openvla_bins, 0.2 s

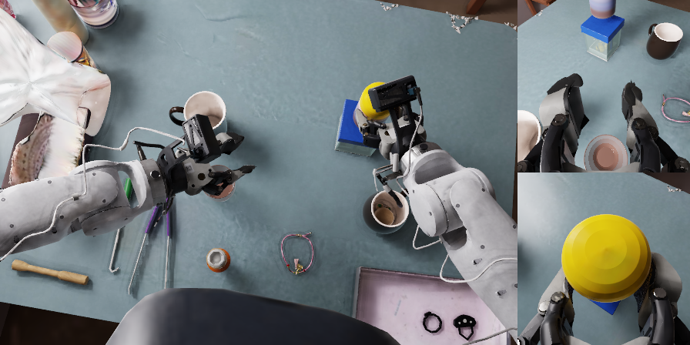R 208 -115 913, -30 -65 70, 94 -34 8, 63. L -28 -28 882, 88 -28 39, 38 90 -22, 38. Camera 1039, 0 -23 -97

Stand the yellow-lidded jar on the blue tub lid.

128 129 128 128 128 128 48 128 128 128 128 128 128 80
